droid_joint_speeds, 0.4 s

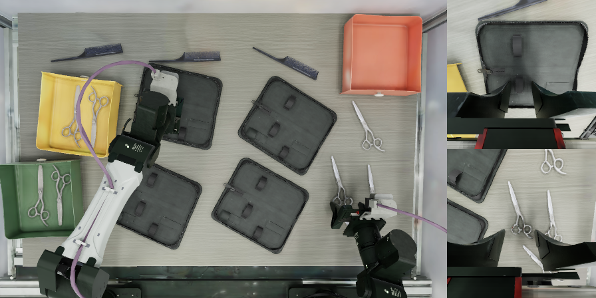R joints -17 67 24 -4 -12 -11, 274 -358 47, 69 0 -72, -1 -100 -1, 68. L joints -20 133 102 -25 -5 -5, 522 135 22, 54 -12 -83, -21 -98 0, 49. Camera 450 -5 844, -3 -2 -100, 1 -100 2

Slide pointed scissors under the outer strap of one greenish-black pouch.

[0.00, 0.00, 0.00, 0.00, 0.00, 0.00, 0.25, 0.02, 0.00, 0.01, 0.00, 0.01, 0.00, 0.54]
